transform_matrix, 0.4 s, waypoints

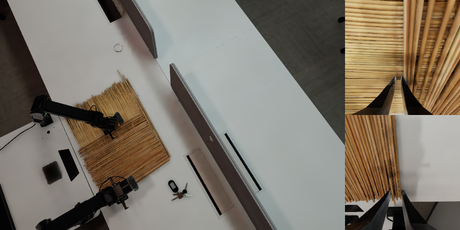R 241 -295 103, -2 -1 -100, 4 -100 1, 25. L 315 65 20, -1 2 -100, 3 -100 -2, 13. Camera 542 -332 1303, 11 22 -97, 87 -49 -1
right matrix: 0.999 0.040 -0.019 0.241 0.040 -0.999 -0.012 -0.295 -0.019 0.011 -1.000 0.103; gripper: 0.025
left matrix: 0.999 0.033 -0.009 0.315 0.033 -0.999 0.018 0.065 -0.008 -0.018 -1.000 0.020; gripper: 0.013

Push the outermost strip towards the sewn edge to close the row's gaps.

right matrix: 0.999 0.040 -0.020 0.241 0.040 -0.999 -0.012 -0.295 -0.020 0.011 -1.000 0.102; gripper: 0.026
left matrix: 0.999 0.037 -0.017 0.314 0.038 -0.999 0.008 0.048 -0.017 -0.009 -1.000 0.019; gripper: 0.012
